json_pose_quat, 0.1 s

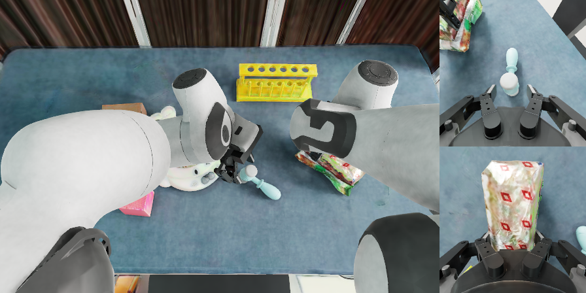R 546 -305 64, 0 0 -100, -71 70 0, 75. L 483 -83 66, -22 -36 -91, -86 51 1, 59. Camera 193 -28 862, 41 1 -91, 1 -100 -1
{"right": {"position": [0.546, -0.305, 0.064], "rotation": [0.003, 0.386, -0.922, 0.001], "gripper": 0.075}, "left": {"position": [0.483, -0.083, 0.066], "rotation": [0.189, 0.484, -0.848, 0.102], "gripper": 0.059}}

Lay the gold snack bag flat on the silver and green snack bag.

{"right": {"position": [0.547, -0.305, 0.064], "rotation": [0.003, 0.385, -0.923, 0.001], "gripper": 0.085}, "left": {"position": [0.479, -0.094, 0.043], "rotation": [0.188, 0.484, -0.848, 0.104]}}
